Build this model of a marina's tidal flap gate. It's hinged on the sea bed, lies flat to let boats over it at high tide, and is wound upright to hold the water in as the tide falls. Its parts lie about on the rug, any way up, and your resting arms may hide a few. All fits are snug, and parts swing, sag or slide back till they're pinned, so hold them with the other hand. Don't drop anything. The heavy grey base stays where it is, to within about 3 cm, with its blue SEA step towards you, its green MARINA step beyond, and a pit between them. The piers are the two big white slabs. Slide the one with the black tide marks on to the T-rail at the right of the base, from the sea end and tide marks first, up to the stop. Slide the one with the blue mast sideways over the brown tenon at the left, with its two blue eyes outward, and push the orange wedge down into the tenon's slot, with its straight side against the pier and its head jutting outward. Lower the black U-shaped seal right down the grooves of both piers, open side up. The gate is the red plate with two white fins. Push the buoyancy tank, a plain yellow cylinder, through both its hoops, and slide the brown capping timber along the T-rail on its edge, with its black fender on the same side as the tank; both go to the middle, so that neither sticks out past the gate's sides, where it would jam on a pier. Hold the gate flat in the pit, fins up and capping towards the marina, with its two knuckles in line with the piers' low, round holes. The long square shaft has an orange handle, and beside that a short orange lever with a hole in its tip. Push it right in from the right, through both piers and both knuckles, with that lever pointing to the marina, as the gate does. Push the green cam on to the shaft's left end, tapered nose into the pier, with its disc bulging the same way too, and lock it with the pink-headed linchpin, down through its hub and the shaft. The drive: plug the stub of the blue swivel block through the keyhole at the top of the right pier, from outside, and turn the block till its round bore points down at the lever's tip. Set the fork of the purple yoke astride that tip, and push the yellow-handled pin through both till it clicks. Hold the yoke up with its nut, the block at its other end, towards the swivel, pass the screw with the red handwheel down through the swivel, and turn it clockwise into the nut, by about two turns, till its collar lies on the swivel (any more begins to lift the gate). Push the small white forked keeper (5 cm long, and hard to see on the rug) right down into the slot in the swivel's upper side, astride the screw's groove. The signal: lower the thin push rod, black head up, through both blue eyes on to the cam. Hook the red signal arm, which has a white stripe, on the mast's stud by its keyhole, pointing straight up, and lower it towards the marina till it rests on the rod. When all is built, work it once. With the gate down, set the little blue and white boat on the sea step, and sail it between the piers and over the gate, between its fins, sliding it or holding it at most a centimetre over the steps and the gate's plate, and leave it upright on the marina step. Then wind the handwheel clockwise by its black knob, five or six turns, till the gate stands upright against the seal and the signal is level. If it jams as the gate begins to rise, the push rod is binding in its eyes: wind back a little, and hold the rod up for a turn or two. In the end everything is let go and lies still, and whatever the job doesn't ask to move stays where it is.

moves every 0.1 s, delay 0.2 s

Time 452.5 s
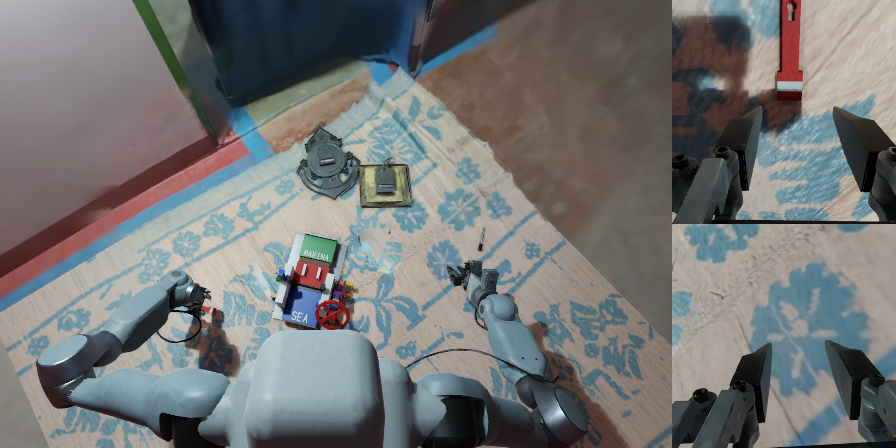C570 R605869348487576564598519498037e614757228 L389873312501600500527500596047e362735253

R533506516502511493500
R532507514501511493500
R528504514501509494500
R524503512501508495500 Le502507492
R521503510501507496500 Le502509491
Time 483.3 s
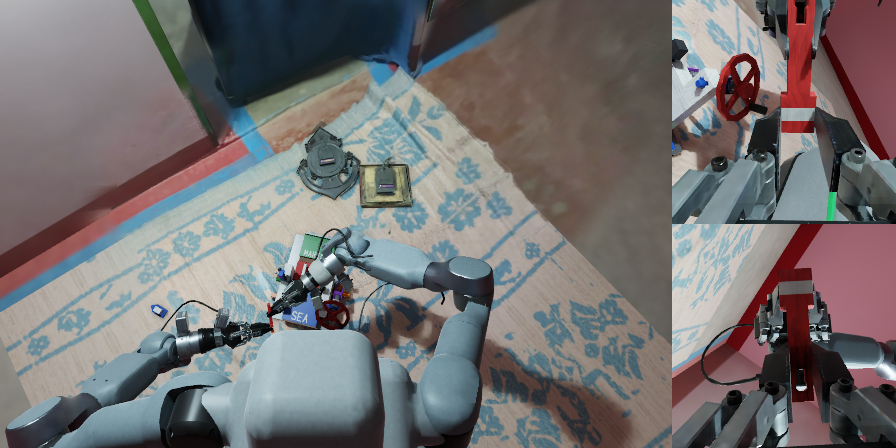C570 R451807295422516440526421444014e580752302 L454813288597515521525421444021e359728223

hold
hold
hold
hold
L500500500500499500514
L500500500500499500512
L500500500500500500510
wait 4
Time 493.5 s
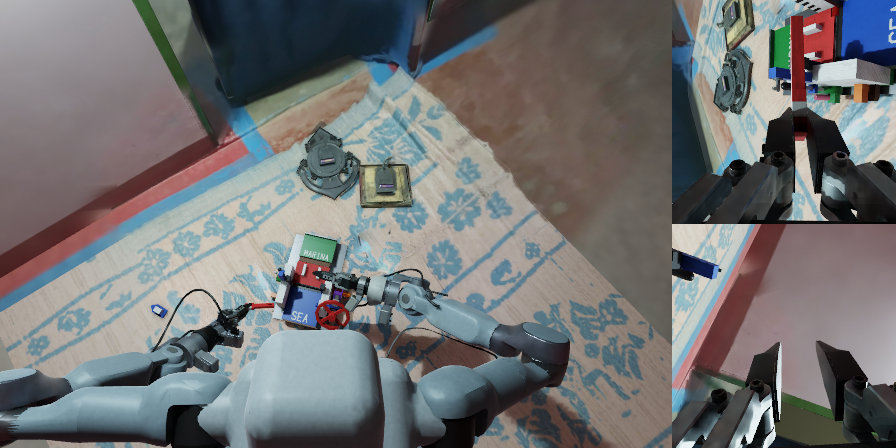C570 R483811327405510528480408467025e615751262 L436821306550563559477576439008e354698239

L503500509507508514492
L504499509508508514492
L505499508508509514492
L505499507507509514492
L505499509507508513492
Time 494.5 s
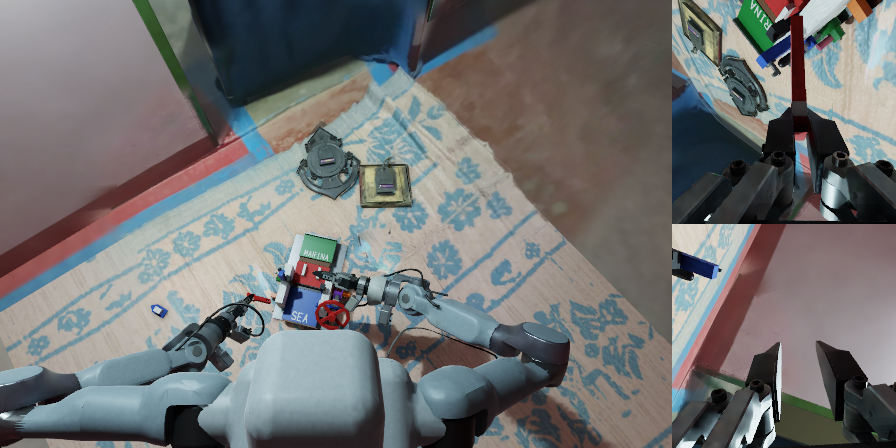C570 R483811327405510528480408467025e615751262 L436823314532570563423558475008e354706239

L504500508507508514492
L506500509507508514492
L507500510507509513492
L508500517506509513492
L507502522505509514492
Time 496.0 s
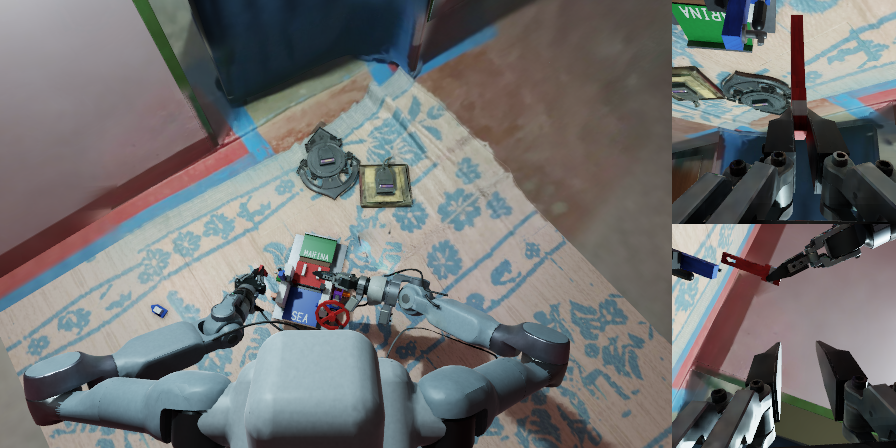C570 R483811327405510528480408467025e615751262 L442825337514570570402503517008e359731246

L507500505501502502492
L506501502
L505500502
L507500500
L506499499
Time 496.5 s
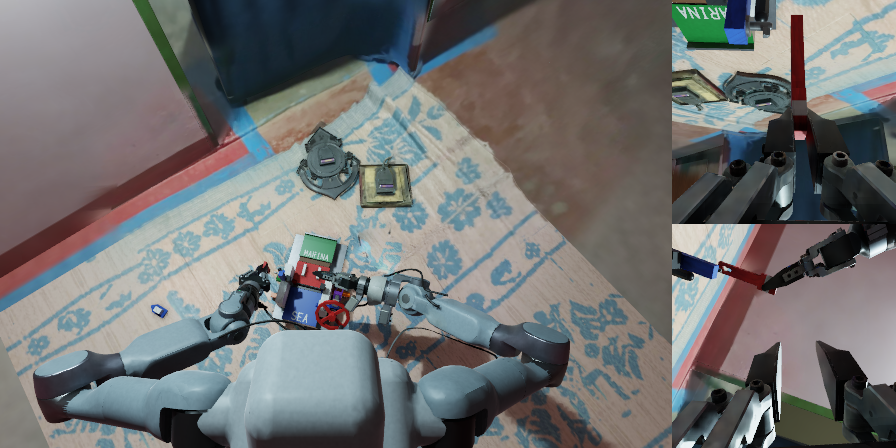C570 R483811327405510528480408467025e615751262 L445826338514570570402500520008e361735247

L503499499
L502499500
L503499500
L503499499
L502499499
L502499499
L503499499
L503499499
L503499500
L503499500
L503499499
L502499499
L502499499
L503499499
L503499499
L503499499
L503499499
L503499499
L502499500
hold
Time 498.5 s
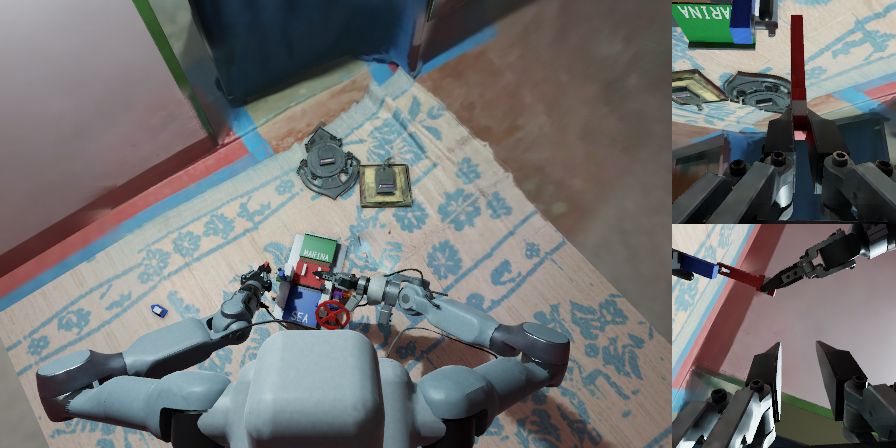C570 R483811327405510528480408467025e615751262 L446826338514570570402500520008e361736247

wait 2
L502501499
L503502498500501501492
L503503498
L503503498
L501502499
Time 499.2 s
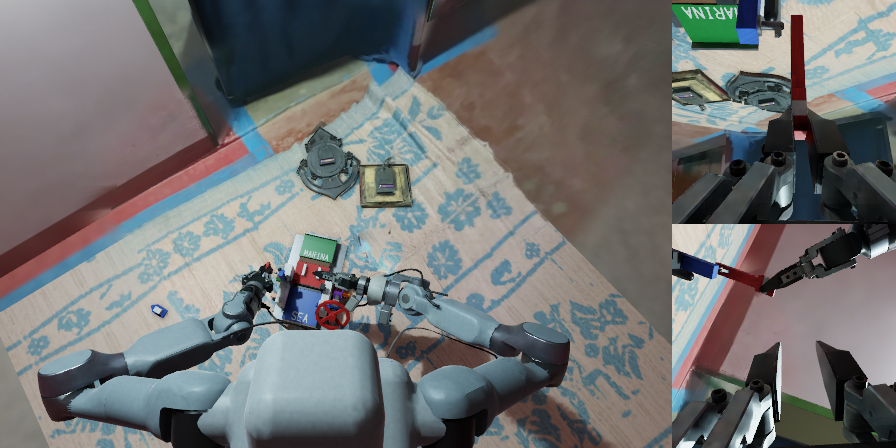C570 R483811327405510528480408467025e615751262 L447826338515570570402500521008e362737247

L499502499
L498502500
L498502500
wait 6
L500500499499501500492
hold
hold
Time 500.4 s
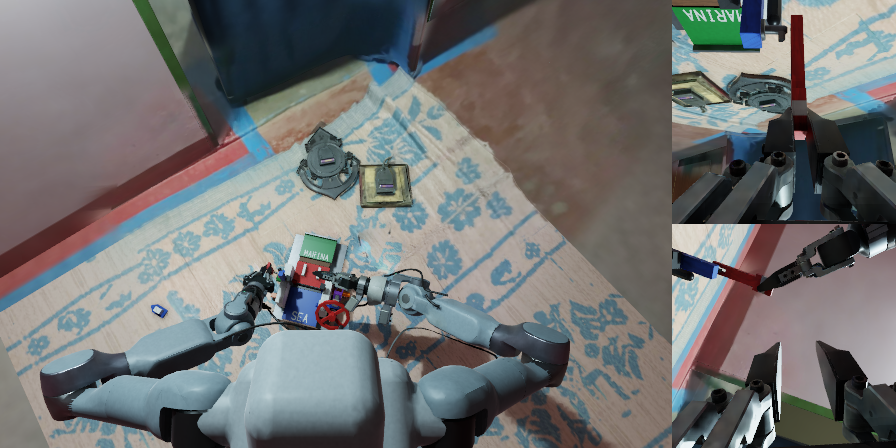C570 R483811327405510528480408467025e615751262 L447827337515571569402499522008e362738248

L501498501
L503498500
L505499500
L506499499
L505499499
L506499498
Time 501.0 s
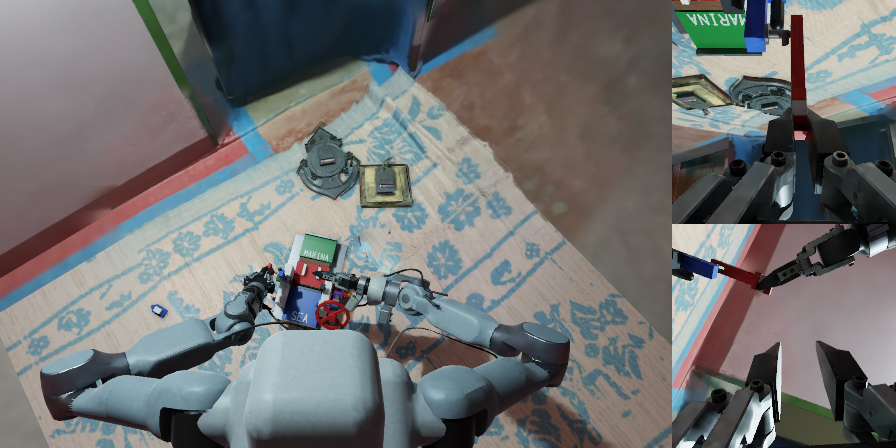C570 R483811327405510528480408467025e615751262 L448827337515571569402499522008e362738248

L507499498
L507499498
L507499497
L507499497
L508499497
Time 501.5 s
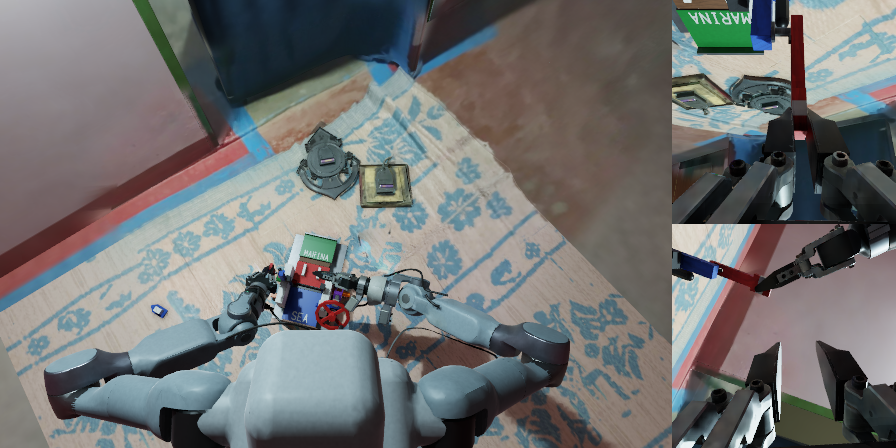C570 R483811327405510528480408467025e615751262 L450827337514571569402499521008e363740248

L508499497
L507499497
L506499498
L506499498
L504500498
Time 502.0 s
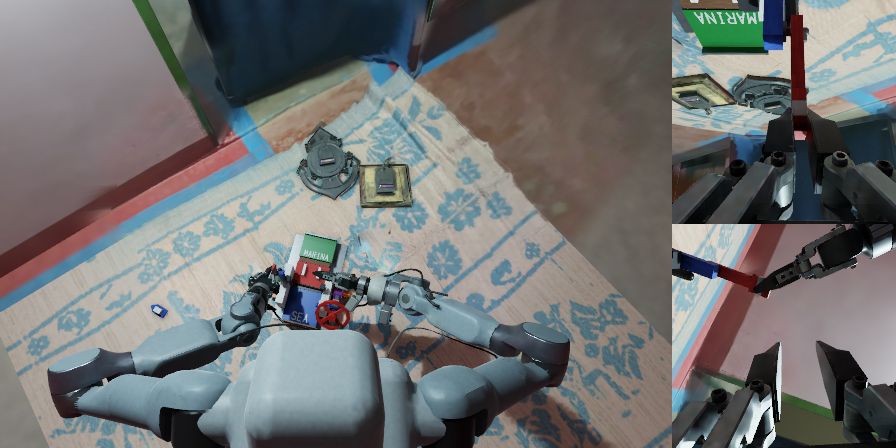C570 R483811327405510528480408467025e615751262 L452827337514571569402499521008e364741249

L503500498
L503499498
L503499498
L503499498
L503499498
L503499499
L503500499
L503500499
L502500499
L502500499
L502500499
L502500499
L502500499
L502500499
L502500499
L502501504497501500508
L502502508495501500500
L503504516493500501500
L503507522491500503500
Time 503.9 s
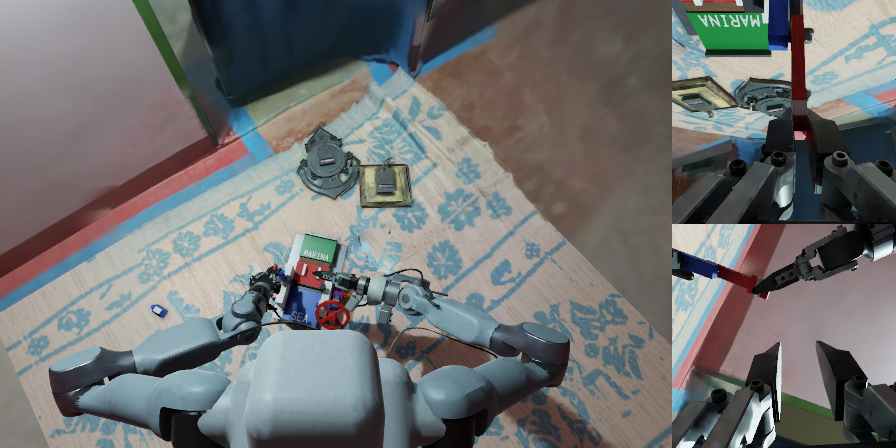C570 R483811327405510528480408467025e615751262 L453827337515574566403500523009e365743251

L502511524490499503500
L501514523490499503508
L501517520491499503500
L499520518491499503500
L498523513490499504500
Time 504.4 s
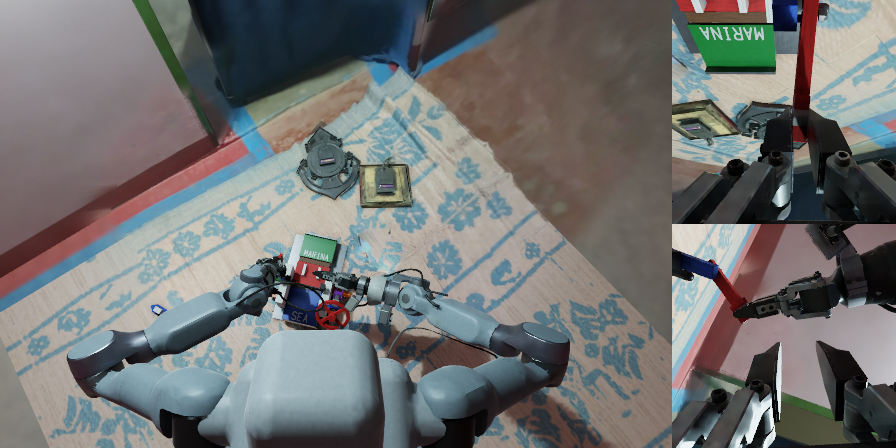C570 R483811327405510528480408467025e615751262 L456832347513584552403500523010e371749260

L497525510489499504500
L496527505489499504500e512501525
L495526501490499503500e509495525
L494519499494500503500
L494517496494500503500
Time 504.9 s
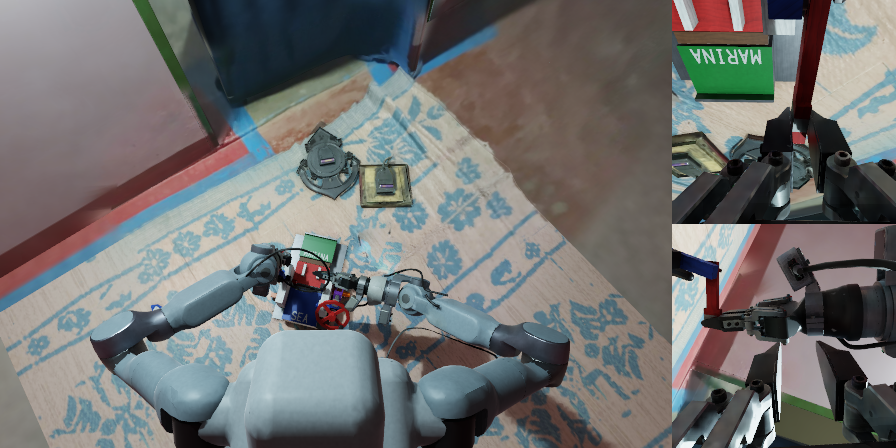C570 R483811327405510528480408467025e615751262 L457843352509593537403500522010e378753272

L494516494494500503500
L494515494494500502500e502490516
L495513494495500502500e501486518
L494511496496500503500
L495510495496499502500
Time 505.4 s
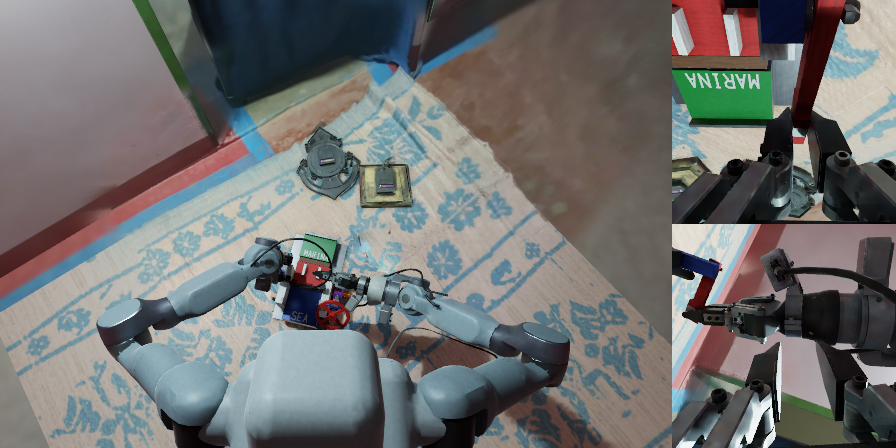C570 R483811327405510528480408467025e615751262 L456848351507595530403500523010e380751277

L495510495496499502500
L495510495496500502500e502490513
L495507496497500502500e500486515
L495504498
L496503499
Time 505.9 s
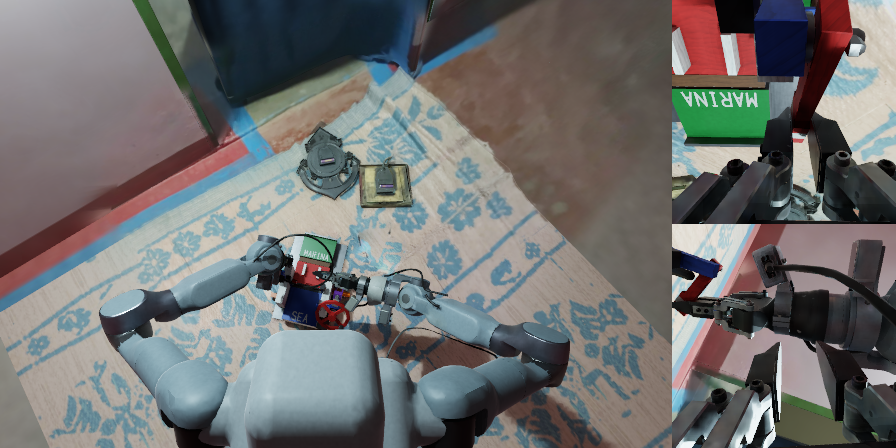C570 R483811327405510528480408467025e615751262 L456852349505597525403500522010e381749282

L497502499
L497502499
L497502500
L497501500
L497501500
L497501500
L497501500
L497501500
L497501500
L497501500
L498501500
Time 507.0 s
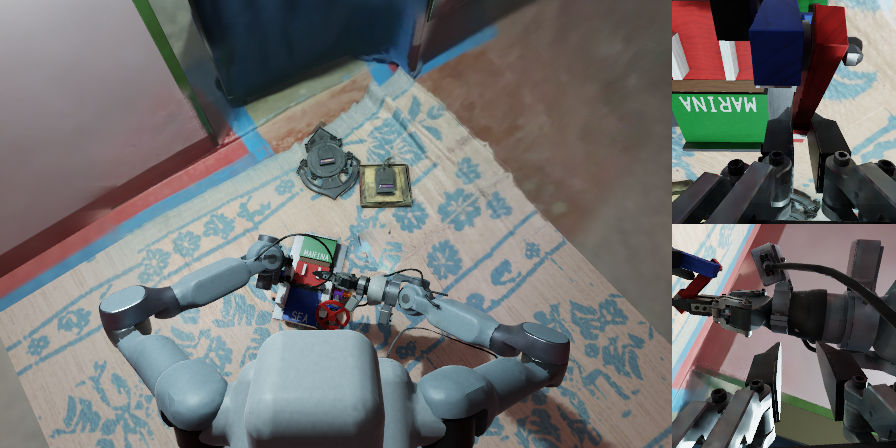C570 R483811327405510528480408467025e615751262 L455853349504597524403499522009e381747283

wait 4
R502502497497502498509 L500500500500500500514
R504504493495503497509 L500500500500500500512
R507507484491504495506 L499494499500500500508
R510510480487506493500 L499489499e494485506
R511510474486507493500 L500477498e490479506
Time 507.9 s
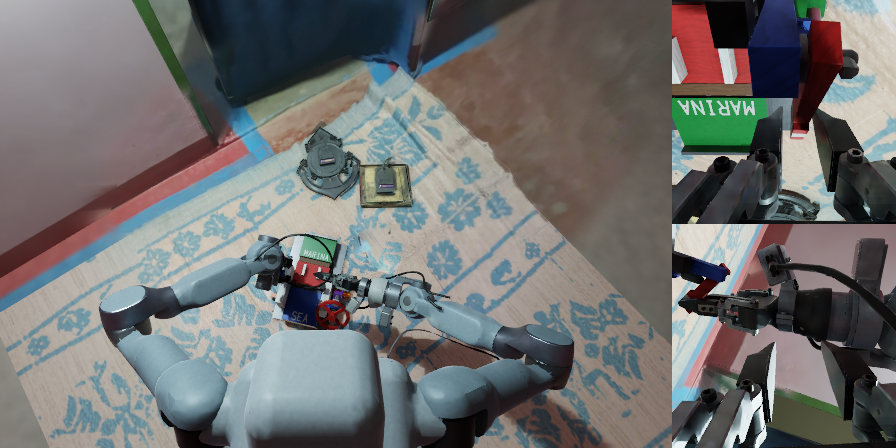C570 R486814325407520532472407477033e619747259 L455852347504597523402499522020e380745283

R510509472485507493500 L499468497
R510510472484507492500 L499465494
R510509474485507492500 L499465493501500499500
R510509473485507492500 L489471493502495498523
R511511472485507492500 L480478493502491497523e479478484
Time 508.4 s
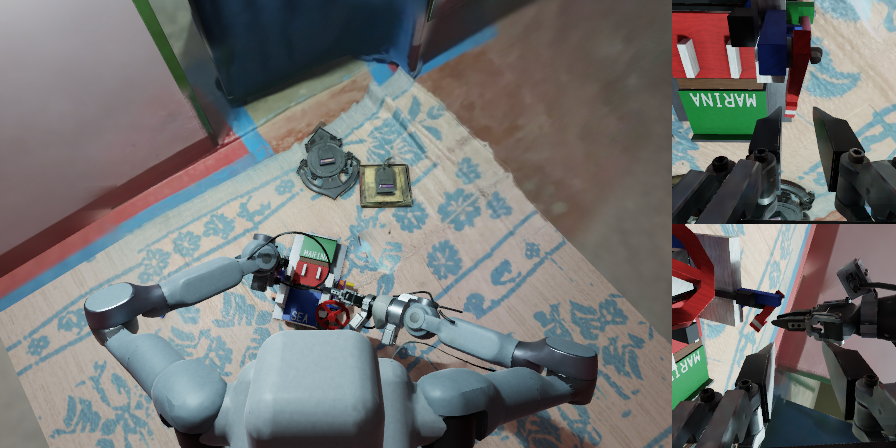C570 R494820313418544537456410508033e624739253 L452838344504597523402499520024e374737281

R509509475487506493500 L471490492501488497516e479479480
R508508478488505494500 L469496494501487496505
R507506483490505495500 L471500493500489497500
R507506484490505495500 L471500494500489497500
R508508481489505495500 L470500494500487496500
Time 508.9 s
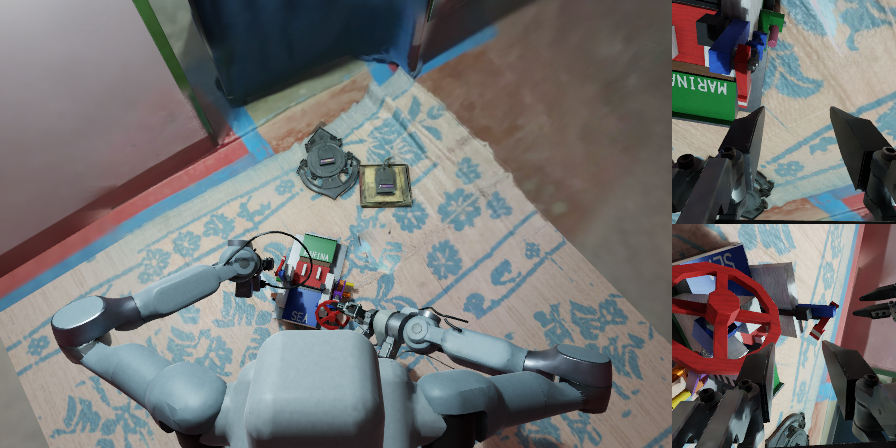C570 R499826303429561534448421533033e627735250 L437835339504597525400504499043e365729271

R507507483490504495500 L469500494500487497500
R508508483490504495500 L470501494501488498500
R508507484490505494500 L469502493501488498500
R509507484491505494500 L467503492500488499500
R506506484491505495500 L467503492499488499500
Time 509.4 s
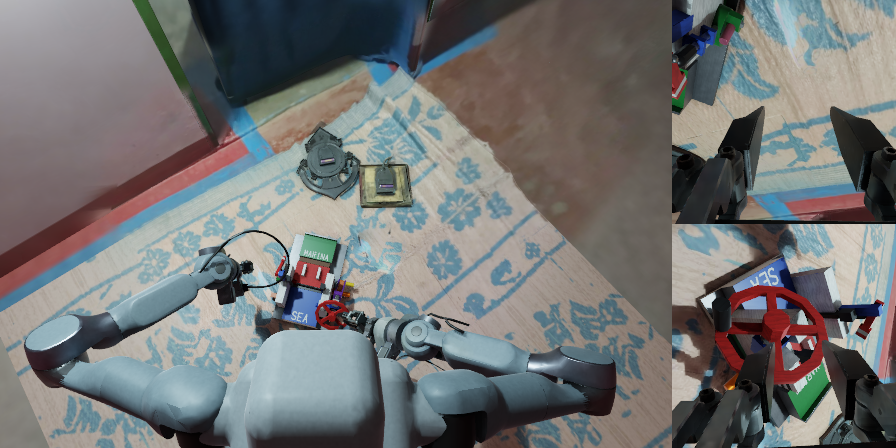C570 R504830295438573528444434550033e628734249 L422836335503597526403508478043e360723261

R507507484491505495500 L467504492499488499500
R505506485491504496500 L464505493500488500500
R503504490494502498500 L477503496500493500500
R501502495497501498500 L476503495499493501500
R502502496497502498500 L471503494499490500500
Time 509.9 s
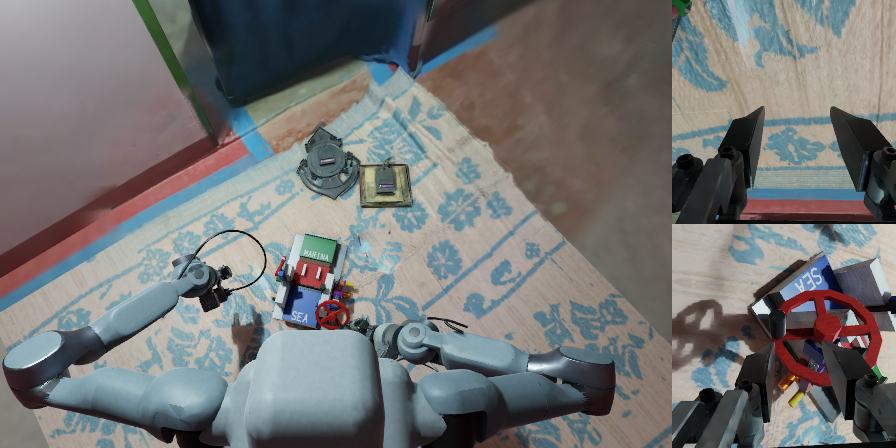C570 R508833288446582521443447563033e627734249 L406838331499597524409509460043e357717253

R501502495497502499500 L463505492500488500500
R501502497 L475503495500492500500
L476504494499493500500
L471504494500490500500
L461505492500488501500
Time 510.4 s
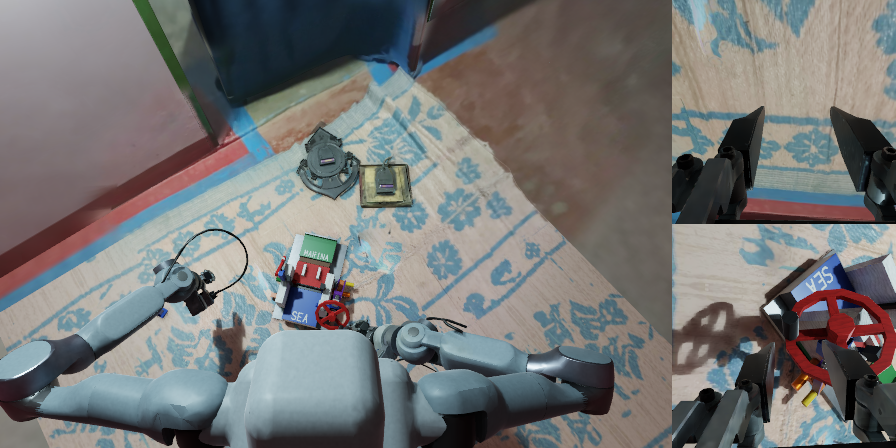C570 R509834287448583519444450566033e627734249 L392840326496598522417509445043e355713248

L475503494499493501500
L475505495499493501500
L471509494500491500500
L462511491500489502500
L476507494499493502500
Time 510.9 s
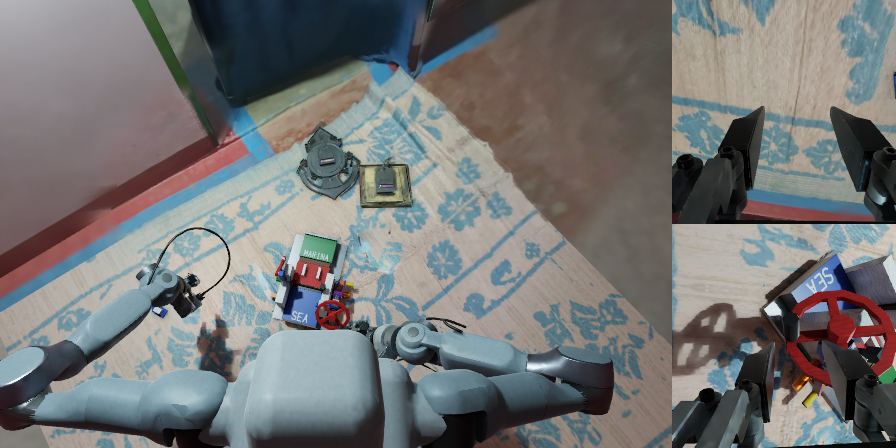C570 R509834287448583519444450566033e627734249 L379843322493598520426508433043e355711246

L481511495500495501500
L476517494500494502500
L469522489499492503500
L481514494500495502500
L480514494499495502500
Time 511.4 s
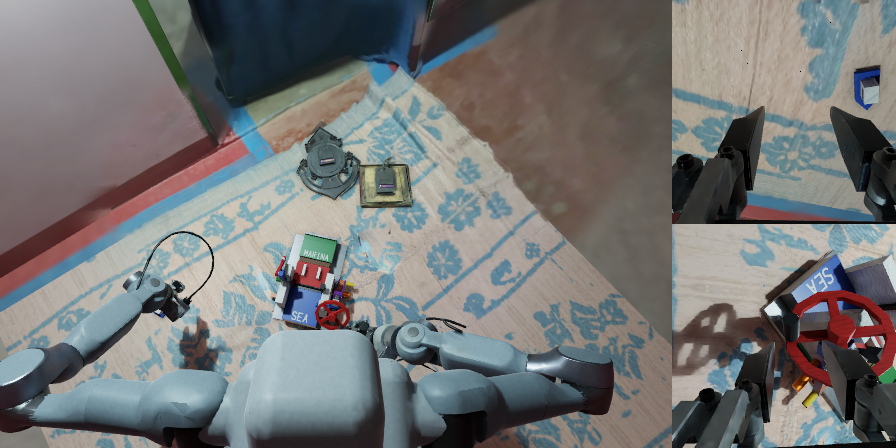C570 R508834287448583519444450566033e627735249 L367851318487598517435505424043e355711245

L477519494500494502500
L471523491500493503500e502514500
L479516493499495502500e501512498
L482513496500496502500
L482513497500496502500
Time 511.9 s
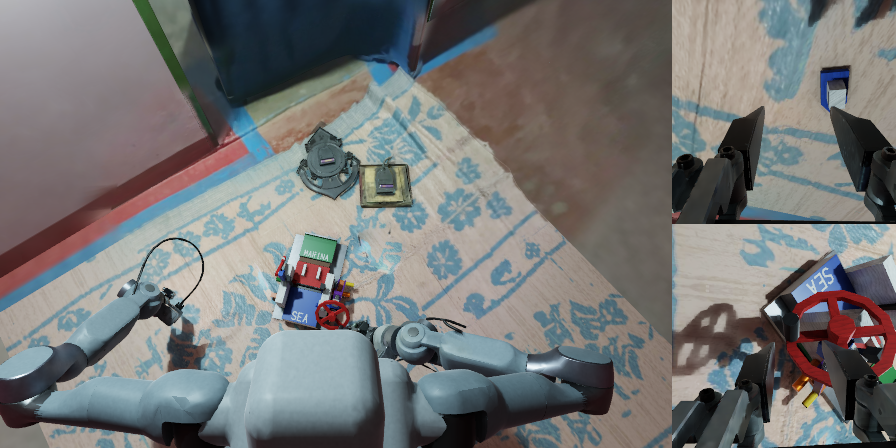C570 R508834287448583519444450566033e627735249 L356860313483598514443501418043e356716247

L482514495500496502500
L484511497500496502500
L488509497500497501500
L491506499
L492505499500498501500
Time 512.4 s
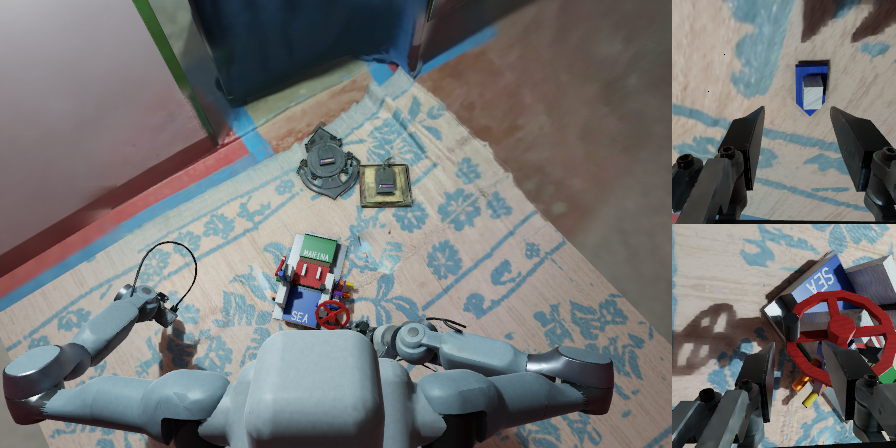C570 R508834287448583519444450566033e627735249 L350866311480597512447500415043e356720248

L493504499
L494504499500498501500
L493504499
L494505500
L494504499500499501500
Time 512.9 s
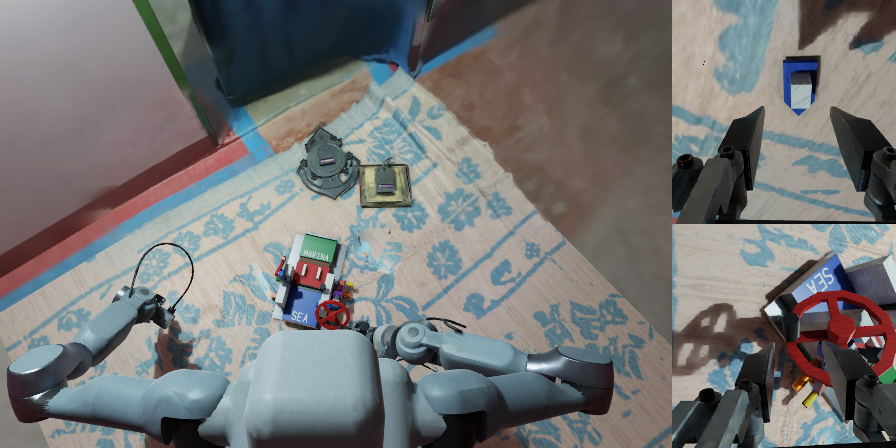C570 R508834287448583519444450566033e627735249 L347868310479597511450499414043e357721248

L497502500
hold
L499499501
L498499501
L498499501
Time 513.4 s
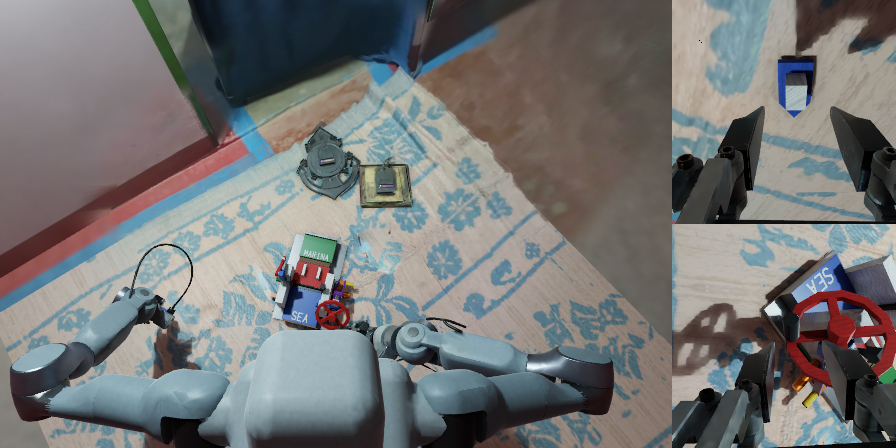C570 R508834287448583519444450566033e627735249 L345869309478597511450498413043e357723249

L498499501
L498499501
L498499501
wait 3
L498505502500500500487
L496511503500500500487
L496517503500500499491
L494519502
L494514500
L495512501
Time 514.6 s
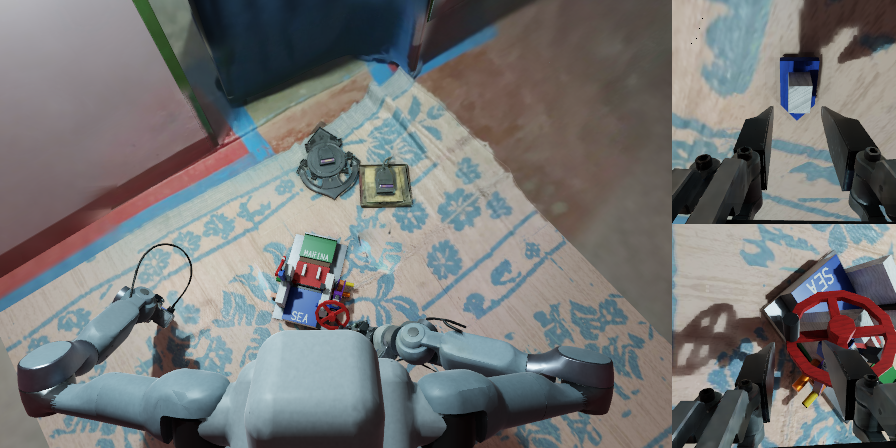C570 R508834287448583519444450566033e627735249 L344875311479597511451499413031e358726251

L497511501
L499509500
L498507499
L499508500
L499508500
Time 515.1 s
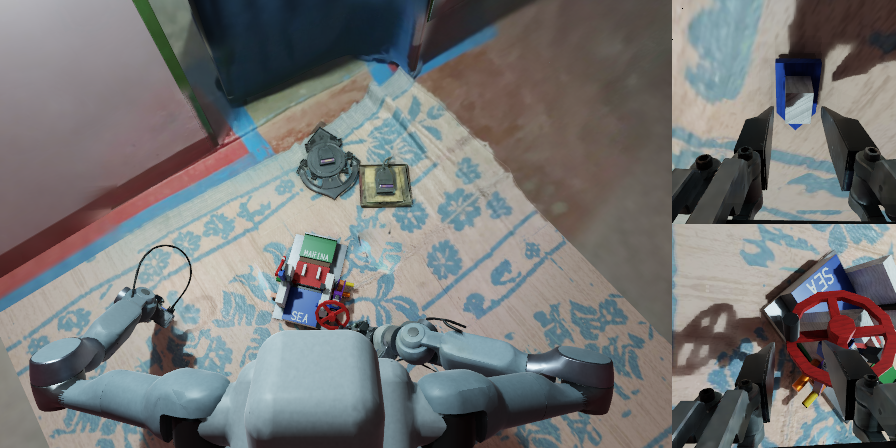C570 R508834287448583519444450566033e627735249 L342880311478597511451499413031e360731253

L500506500
L499506500
L500507500
L501504499
L501502499
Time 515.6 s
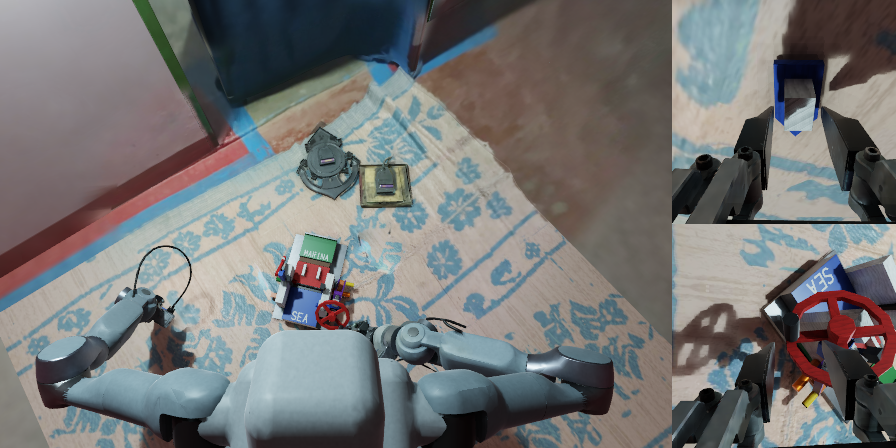C570 R508834287448583519444450566033e627735249 L341883312478597511451499413031e361733254

L501501500500500500469
L501501499500500500469
L502501499500500500480
L502501500500500500483
L502501500500500499483
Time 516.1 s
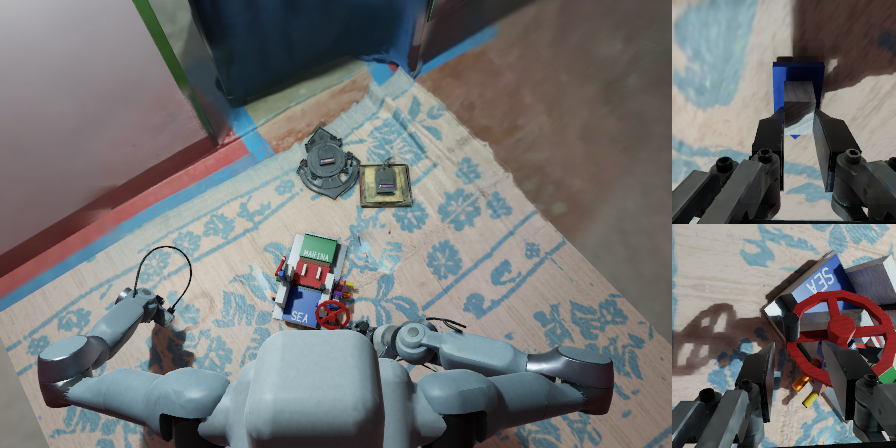C570 R508834287448583519444450566033e627735249 L341883312478597511451499413018e361733254

L502501499500500499483
L502501499
L503501499
L503501499
L503501499
L503501499
L503501499
L502501500
L502501500
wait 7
L501495500
L501490500
L504477501500501501490
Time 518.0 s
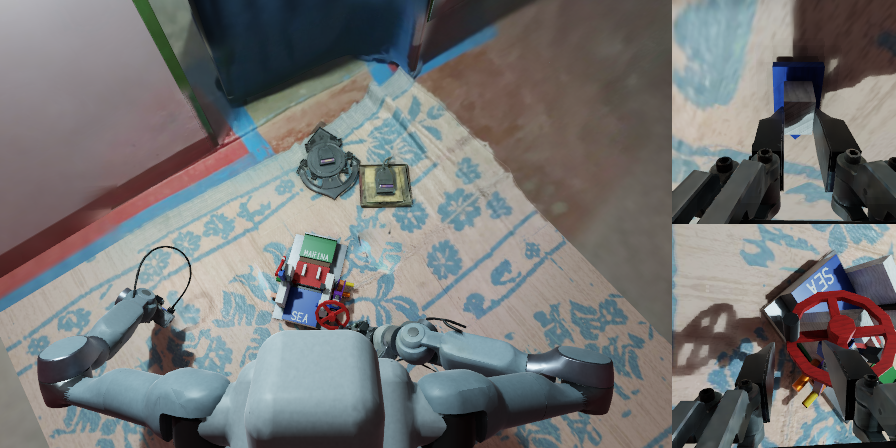C570 R508834287448583519444450566033e627735249 L342883311479597511451499413018e360731253

L507466503
L519458507502502503490
L528455508502503504490
L538454508502505502490
L538452509502505503490
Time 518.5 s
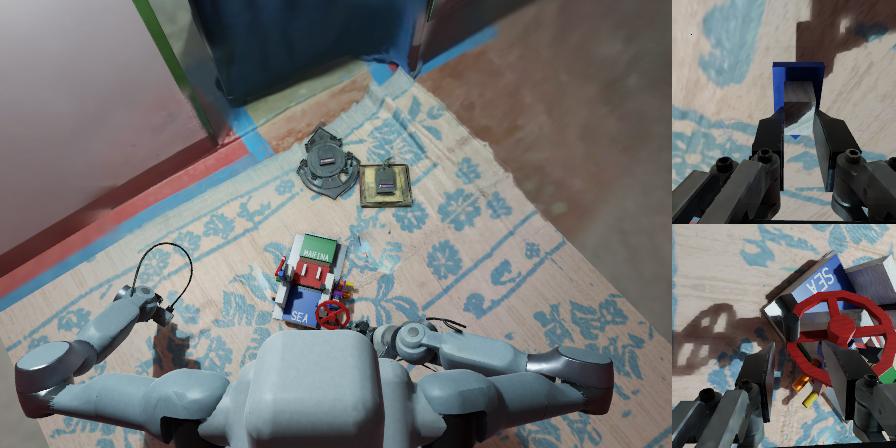C570 R508834287448583519444450566033e627735249 L347866311474596511450496414018e357722249

L535451508501504504490
L538452509502504503490
L538455508502505503490
L539458506501507503490
L539471505501509502490
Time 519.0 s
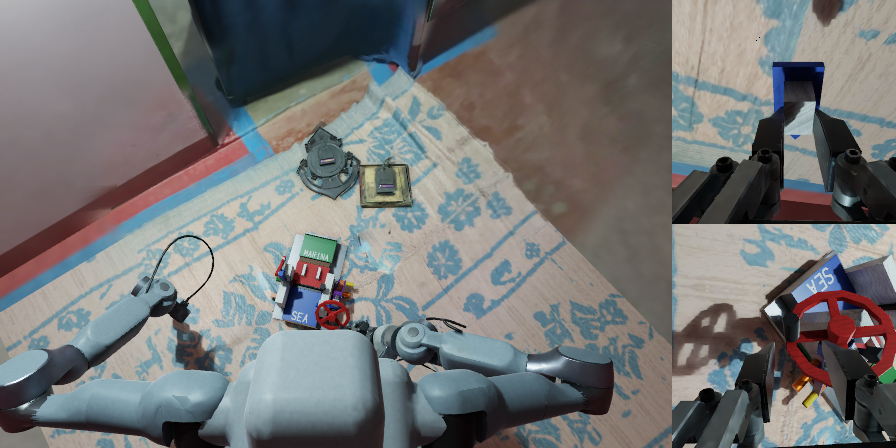C570 R508834287448583519444450566033e627735249 L364843314469594514444494418018e355713245

L537483503501509501490
L533491500500508501490
L534495499500510500490
L535498498499511500490
L536500497498511501490
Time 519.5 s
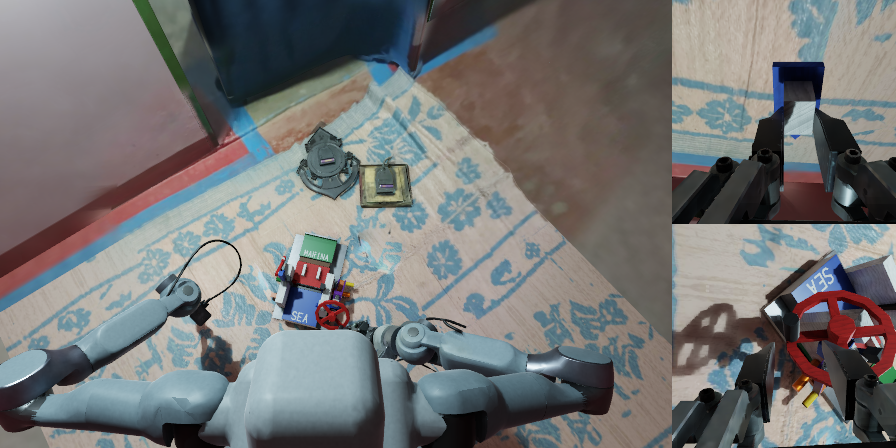C570 R508834287448583519444450566033e627735249 L383835315469593520431492428018e355714246

L523499499499507500490e502513502
L523499499500507500490e502513500
L526499499500510501490
L538501497499512500490
L521499498499507501490
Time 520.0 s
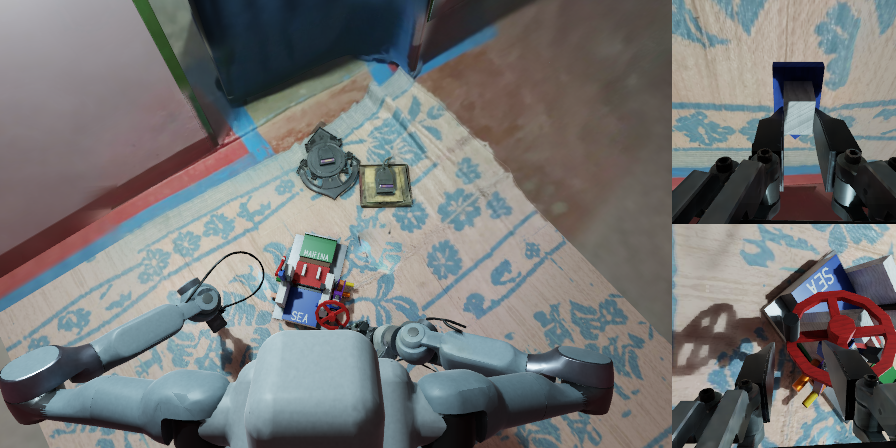C570 R508834287448583519444450566033e627735249 L398835314473593523419491441018e357720249

L523500498499507500490
L528499500499509501490
L537500498499511500490
L522499500500507500490
L521499499499507500490
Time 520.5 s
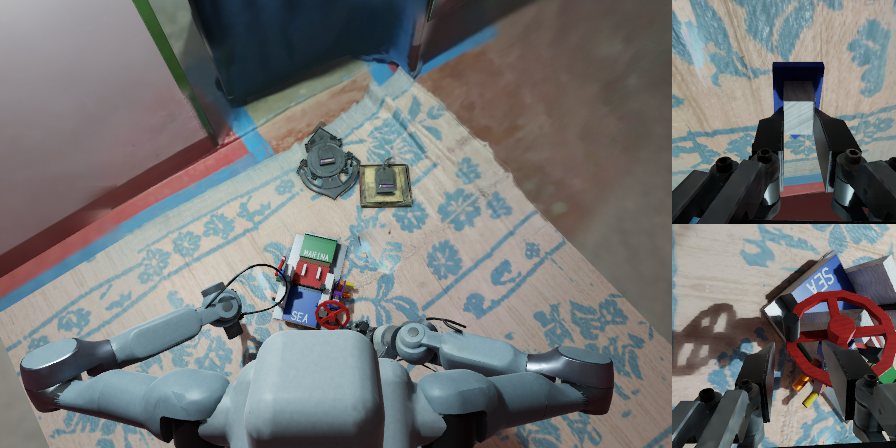C570 R508834287448583519444450566033e627735249 L414836313476594525411489456018e360729253

L527499500499510501490
L536499499500511501490
L521499499500507501490
L522500499499507500490
L527500500499509501490
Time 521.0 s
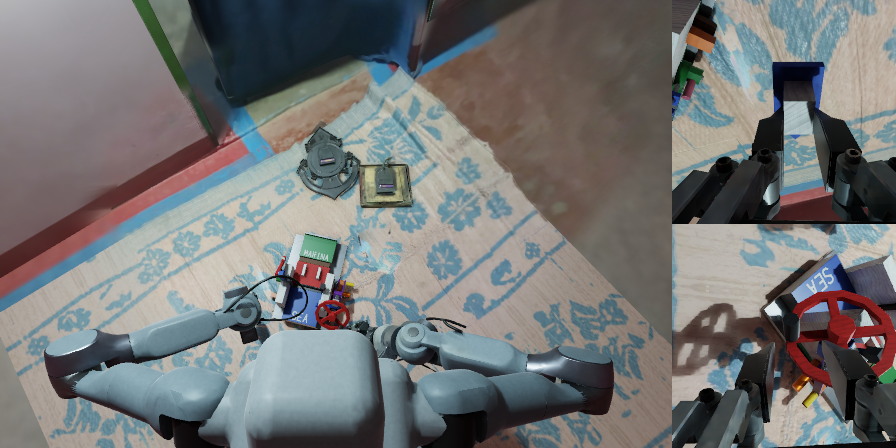C570 R508834287448583519444450566033e627735249 L429836312480594526405487472018e365738260

L535500500499511500490
L520499501500507501490
L520499501500507501490
L528500500500509501490e515510521
L534501500500511500490e519512525
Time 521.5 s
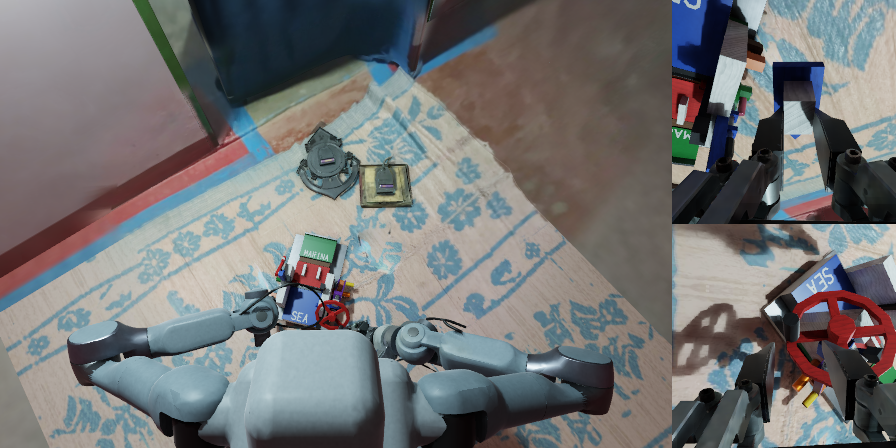C570 R508834287448583519444450566033e627735249 L441836311483595527402486486018e370745266

L518500502500507501490
L516506501499506501490
L523513500499509500490
L524514499499509499490
L516521498499507498490e507501509
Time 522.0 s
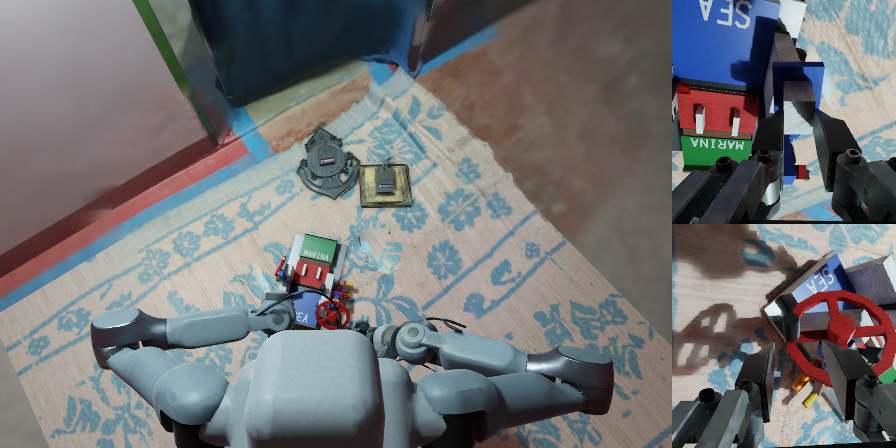C570 R508834287448583519444450566033e627735249 L457839310489595528401487504018e376750273

L512529498499507496490e503499506
L508532498499507497490
L505532499499506498490
L504530498499504497490
L501526500499503498490
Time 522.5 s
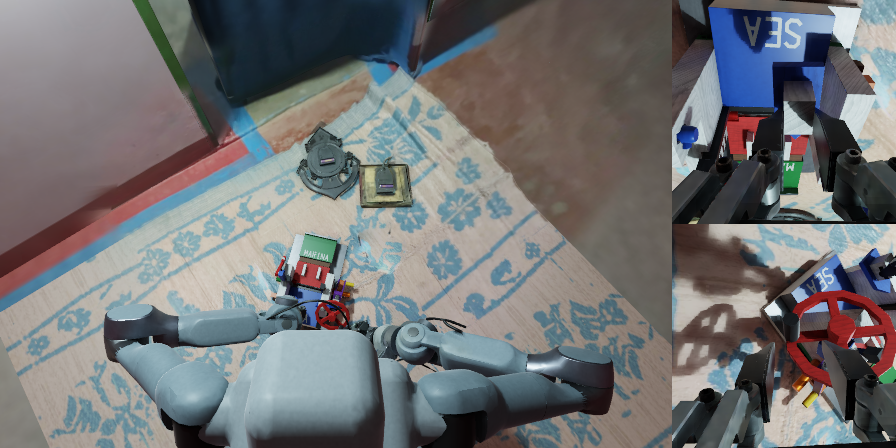C570 R508834287448583519444450566033e627735249 L467854308501597526402496519018e380753276

L500520500500502499490
L499516502
L498514502500501500490
L498512504
L497510504
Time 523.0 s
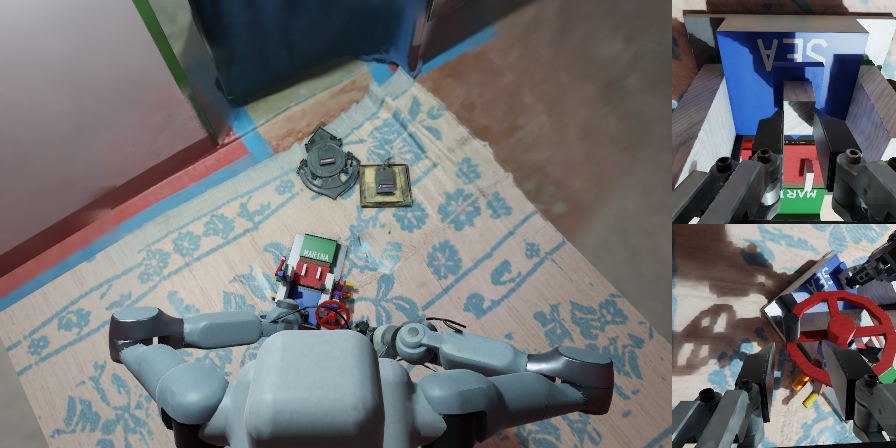C570 R508834287448583519444450566033e627735249 L468863307504597525403499522018e382755275

L498508503
L498507503
L498507504
L498507504
L497505504
